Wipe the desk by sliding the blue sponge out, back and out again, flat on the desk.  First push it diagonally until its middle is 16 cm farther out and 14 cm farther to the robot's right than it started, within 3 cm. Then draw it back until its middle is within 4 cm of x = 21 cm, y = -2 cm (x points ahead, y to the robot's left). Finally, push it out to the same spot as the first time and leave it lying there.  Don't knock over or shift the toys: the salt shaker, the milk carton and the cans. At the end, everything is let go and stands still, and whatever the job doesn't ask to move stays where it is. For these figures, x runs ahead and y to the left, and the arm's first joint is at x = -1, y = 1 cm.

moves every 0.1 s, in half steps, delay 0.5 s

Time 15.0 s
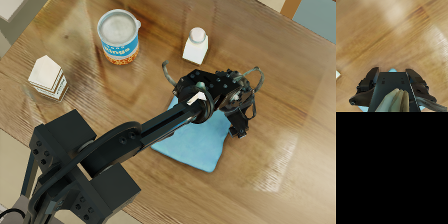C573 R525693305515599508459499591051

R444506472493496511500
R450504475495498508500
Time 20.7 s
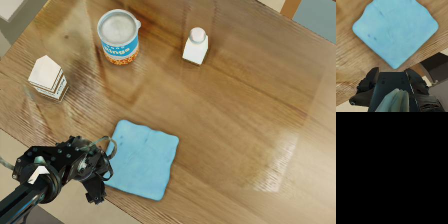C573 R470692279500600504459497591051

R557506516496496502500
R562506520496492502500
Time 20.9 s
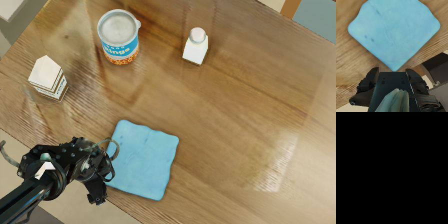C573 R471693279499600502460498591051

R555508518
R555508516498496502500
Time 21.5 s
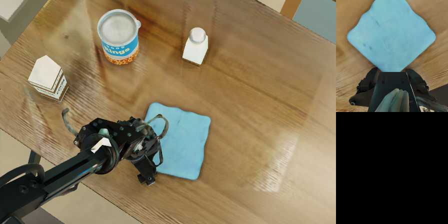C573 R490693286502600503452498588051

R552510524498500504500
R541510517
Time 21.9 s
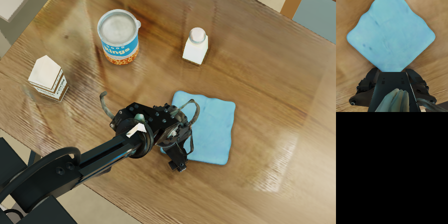C573 R501693291502600503448498585051

R504470498
R491446493
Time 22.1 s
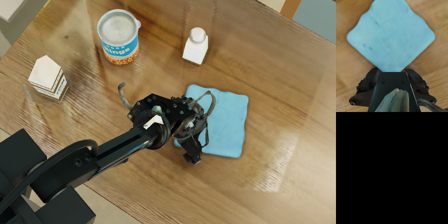C573 R507693294502600503448498585051

R485430489
R483418487
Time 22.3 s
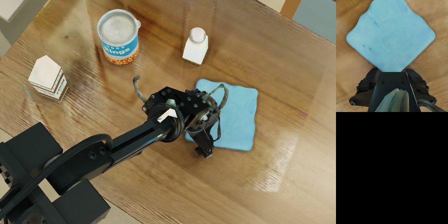C573 R511693297502600503448498585051

R477422486
R477440488
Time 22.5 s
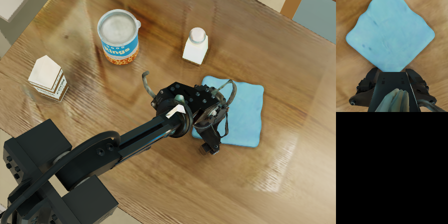C573 R512693297500600501448499586051

R479458491
R487482493
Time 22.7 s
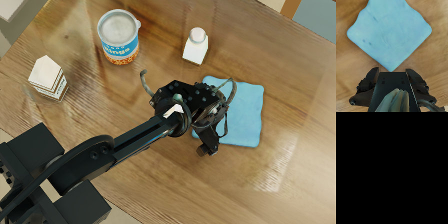C573 R511688296498600500448499586051

R492496497
R492502499
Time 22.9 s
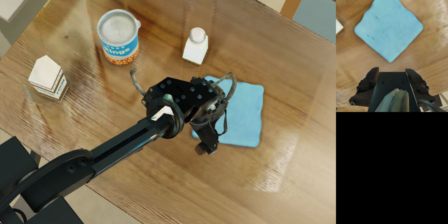C573 R510680295499600500449499586051

R492502499
R492504499
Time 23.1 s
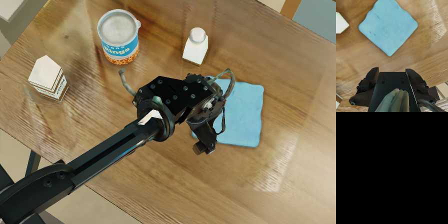C573 R509674293500600501449499586051

R492504499
R492504499
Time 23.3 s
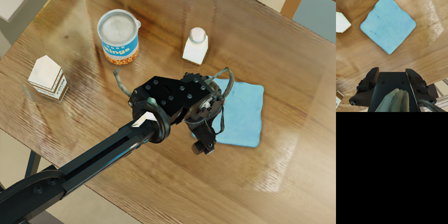C573 R509672293501600502449499586051

R492502499
R492502499
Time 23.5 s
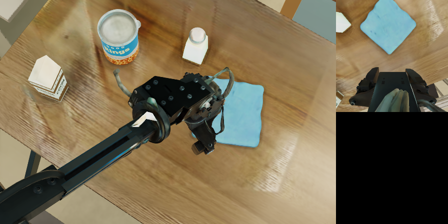C573 R509672293501600502449499586051

R492504499
R492504499
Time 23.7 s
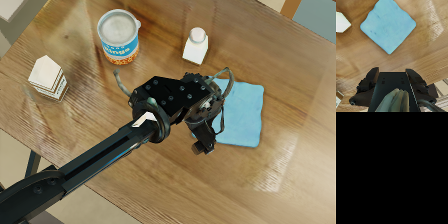C573 R509672293501600502449499586051

R492504499
R492504499
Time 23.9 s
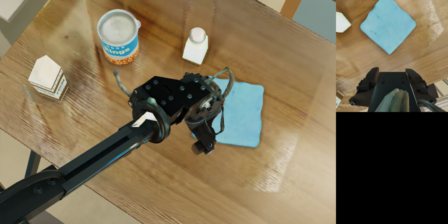C573 R509672293501600502449499586051

R492504499
R492502499
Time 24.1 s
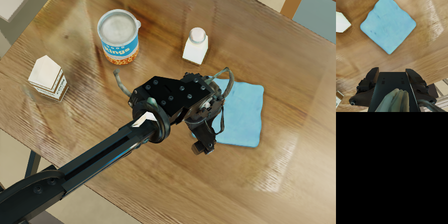C573 R509672293501600502449499586051

R492502499
R494502498
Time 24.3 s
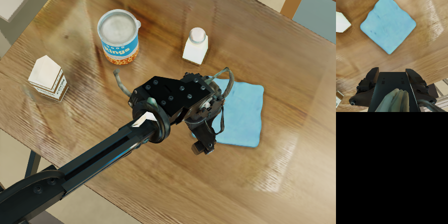C573 R509672293501600502449499586051

R494502498
R494502498
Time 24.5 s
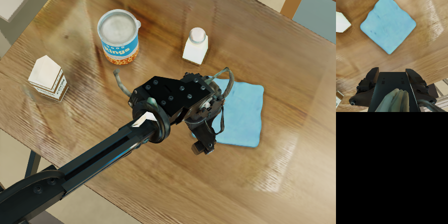C573 R509672293501600502449499586051

R494502498
R494502498
R494502498
R496502500
R496502500
R494502498
R494502498
R496502500
R496502500
R494502498
R496502500
R496502500
R494502498
R494502498
R496502500
R496502500
done
